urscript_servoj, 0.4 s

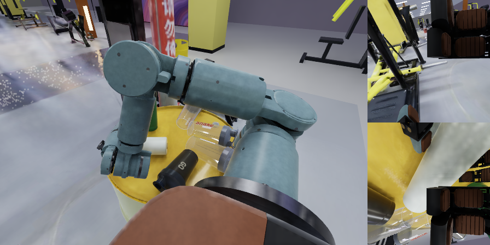R joints 17 114 -65 -89 -100 -86 -62, 433 -397 38, -53 -23 -82, -40 92 0, 68, tips -71 -65 114, -93 -150 119, -65 -154 116, -14 -82 62, 5 -92 52. L joints -81 -74 -125 78 -78 -108 -1, 362 367 -179, 83 32 -46, 31 -95 -9, 147, tips -81 47 121, -118 210 87, -92 222 82, -12 82 61, 8 92 53. Torso joints 82. Base. Head -61 38. Camera 25 -52 532, 38 -70 -61, -88 -47 0
servoj([0.2939, 1.9894, -1.1427, -1.5590, -1.7382, -1.5058, -1.0767]) # right
rq_move(135) # right
set_thumb([-0.071, -0.065, 0.114]) # right
set_index([-0.093, -0.150, 0.119]) # right
set_middle([-0.065, -0.154, 0.116]) # right
set_ring([-0.014, -0.082, 0.062]) # right
set_little([0.005, -0.092, 0.052]) # right
servoj([-1.4081, -1.2835, -2.1788, 1.3573, -1.3632, -1.8809, -0.0163]) # left
rq_move(0) # left
set_thumb([-0.081, 0.047, 0.121]) # left
set_index([-0.118, 0.210, 0.087]) # left
set_middle([-0.092, 0.222, 0.082]) # left
set_ring([-0.012, 0.082, 0.061]) # left
set_little([0.008, 0.092, 0.053]) # left
set_torso([0.082])
set_base([0.000, 0.000, 0.0000])
set_head([-1.0728, 0.6553])

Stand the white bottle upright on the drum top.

servoj([0.3368, 1.9881, -1.1205, -1.5714, -1.6858, -1.5289, -1.0511]) # right
rq_move(221) # right
set_ring([-0.014, -0.081, 0.062]) # right
set_ring([-0.012, 0.083, 0.061]) # left
set_base([0.000, 0.000, 0.0002])
